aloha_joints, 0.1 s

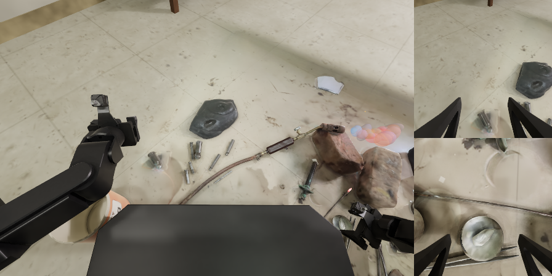R joints -1 57 60 -55 -27 22 -11, 279 -467 47, 28 30 -91, 75 -66 0, 83. L joints 9 -44 -47 116 41 55 -24, 520 269 329, 86 7 -50, 9 -100 1, 58. Torso joints 329. Base. Camera 219 27 765, 49 1 -87, 1 -100 -1
[0.150, -0.771, -0.813, 2.017, 0.710, 0.965, -0.422, 0.58, -0.010, 0.996, 1.046, -0.962, -0.473, 0.382, -0.196, 0.83, 0.329, 0.000, 0.000, 0.000]

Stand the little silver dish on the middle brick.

[0.150, -0.771, -0.813, 2.017, 0.710, 0.965, -0.422, 0.59, -0.016, 0.981, 1.051, -0.931, -0.462, 0.387, -0.213, 0.84, 0.329, 0.000, 0.000, 0.000]
